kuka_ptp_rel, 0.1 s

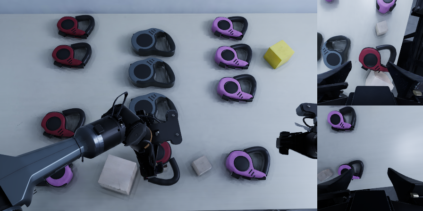R joints -22 69 -36 7 49 -23, 206 -373 130, 25 -1 -97, -9 -100 -1, 98. L joints -51 99 -62 -13 46 37, 199 4 118, 5 -25 -97, -98 -18 0, 99. Camera 1 5 851, 40 -2 -92, 0 -100 2

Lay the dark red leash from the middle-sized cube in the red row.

R: GRIP(99.8)
L: PTP_REL {A1 -0.17, A2 1.23, A3 0.50, A4 -0.48, A5 -1.73, A6 0.42}
L: GRIP(99.8)
